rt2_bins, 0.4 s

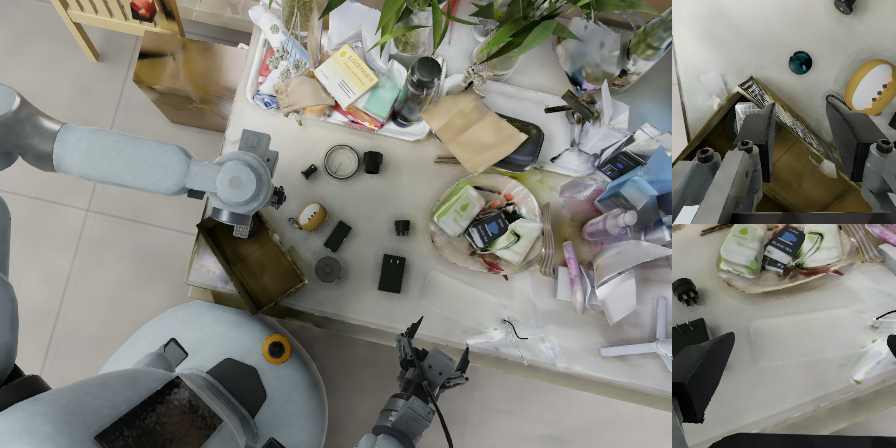R 412 -216 140, 79 12 -59, 16 -99 2, 98. L 367 210 126, 10 6 -99, 52 -86 0, 37. Camera 324 -27 1220, 9 9 -99, 69 -73 -1

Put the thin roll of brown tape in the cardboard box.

0 128 128 128 128 128 128 0 214 120 109 119 145 123 160
